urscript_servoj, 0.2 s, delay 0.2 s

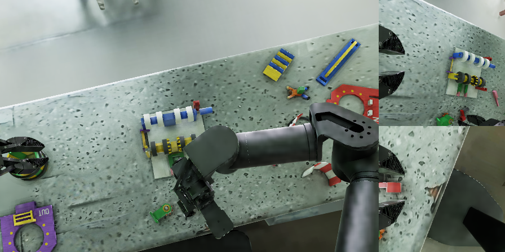R joints -75 -32 100 -113 21 -32 81, 240 -54 27, -14 -6 -99, -43 90 0, 40. L joints -101 90 -97 -119 43 34 -61, 401 301 212, 14 -56 -82, -97 -25 0, 26. Camera 148 -13 1018, 31 -5 -95, -17 -99 0
servoj([-1.3024, -0.5647, 1.7435, -1.9726, 0.3675, -0.5513, 1.4183]) # right
rq_move(157) # right
servoj([-1.7620, 1.5675, -1.6938, -2.0693, 0.7561, 0.5886, -1.0652]) # left
rq_move(192) # left

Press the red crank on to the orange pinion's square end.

servoj([-1.3705, -0.6119, 1.6906, -2.0189, 0.4013, -0.7609, 1.3527]) # right
rq_move(110) # right
rq_move(189) # left
